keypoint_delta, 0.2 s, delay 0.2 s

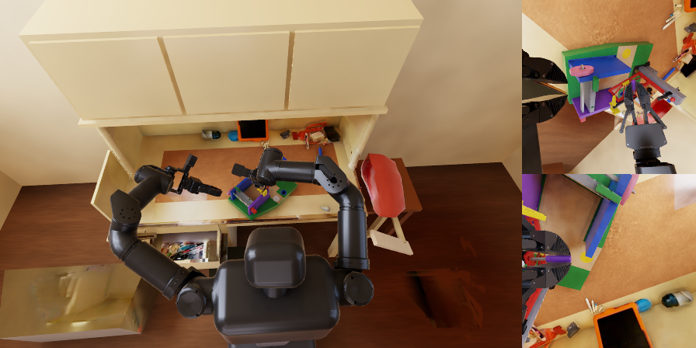R -29 1122 734, -11 83 55, 30 -50 81, 10. L -208 1106 638, 82 57 2, 42 -58 -70, 17. Camera 1249, -1 83 55, 100 1 0

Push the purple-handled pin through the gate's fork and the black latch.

R496498497509495511503505493 L500500500501497497498503503
